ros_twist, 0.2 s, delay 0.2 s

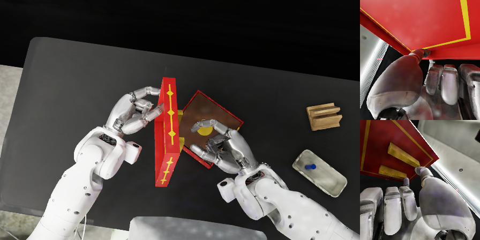R 356 31 313, -6 96 28, -89 -18 42, 34, tips -51 -73 197, -47 -115 197, -26 -77 96, -8 -80 90, 10 -87 79. L 441 119 271, 33 -93 17, 86 22 -45, 2, tips -40 90 187, -41 99 187, -25 79 99, -6 81 93, 14 87 84. Camera 257 46 1030, 19 3 -98, 18 -98 0

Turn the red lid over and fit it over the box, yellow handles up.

right_twist: {linear: {x: 0.000, y: -0.001, z: -0.002}, angular: {x: 0.00, y: -0.01, z: 0.00}}
right_gripper: {position: 0.036}
right_thumb: {thumb_x: 0.000, thumb_y: 0.000, thumb_z: 0.000}
right_index: {index_x: 0.000, index_y: 0.000, index_z: 0.000}
right_middle: {middle_x: 0.000, middle_y: 0.000, middle_z: 0.000}
right_ring: {ring_x: 0.000, ring_y: 0.000, ring_z: 0.000}
right_little: {little_x: 0.000, little_y: 0.000, little_z: 0.000}
left_twist: {linear: {x: 0.000, y: 0.000, z: 0.000}, angular: {x: 0.00, y: 0.00, z: 0.00}}
left_gripper: {position: 0.000}
left_thumb: {thumb_x: 0.000, thumb_y: 0.000, thumb_z: 0.000}
left_index: {index_x: 0.000, index_y: 0.000, index_z: 0.000}
left_middle: {middle_x: 0.000, middle_y: 0.000, middle_z: 0.000}
left_ring: {ring_x: 0.000, ring_y: 0.000, ring_z: 0.000}
left_little: {little_x: 0.000, little_y: 0.000, little_z: 0.000}
